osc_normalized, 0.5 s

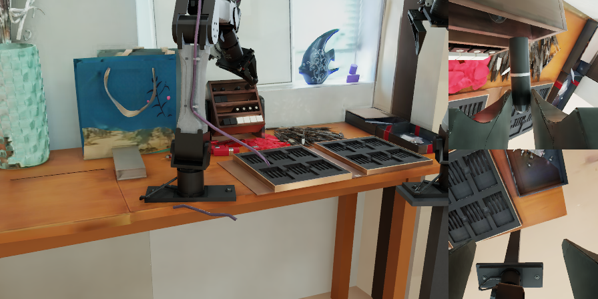R 273 -354 304, 48 0 -87, -2 -100 -1, 87. L 416 133 203, 54 -32 -78, 54 -58 61, 18. Camera -1015 268 444, 95 -3 -31, -4 -100 0

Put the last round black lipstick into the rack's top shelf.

[0.000, 0.000, 0.000, 0.000, 0.000, 0.000, -1.00, 0.019, -0.001, 0.006, -0.003, -0.013, -0.016, 0.67]
